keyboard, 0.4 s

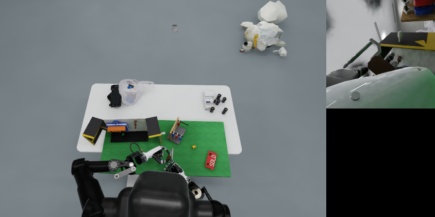R 47 1111 244, -32 -48 82, -25 88 41, 43, tips -56 108 187, -62 173 204, -63 120 151, -83 124 141, -103 129 132. L 38 1107 251, 95 17 -28, 21 33 92, 46, tips 35 106 188, 38 187 198, 43 126 147, 64 131 139, 85 135 132. Camera 1286, 1 88 47, 100 -1 0

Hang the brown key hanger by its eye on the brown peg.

R> x43 L> d5 f1 s1 x46 thumb 0 6 0 index 1 -9 0
